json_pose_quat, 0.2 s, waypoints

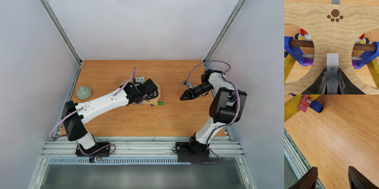R 289 -265 130, -9 67 -74, 44 -64 -63, 39. L 289 22 206, 62 0 -79, 2 -100 2, 12. Camera -107 4 858, 51 0 -86, 0 -100 0
{"right": {"position": [0.289, -0.265, 0.130], "rotation": [0.358, -0.905, -0.227, -0.039], "gripper": 0.039}, "left": {"position": [0.289, 0.022, 0.206], "rotation": [0.005, 0.945, 0.012, 0.326], "gripper": 0.012}}

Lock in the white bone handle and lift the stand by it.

{"right": {"rotation": [0.358, -0.905, -0.228, -0.040], "gripper": 0.038}, "left": {"position": [0.286, 0.023, 0.194], "rotation": [-0.004, 0.945, 0.013, 0.326], "gripper": 0.000}}
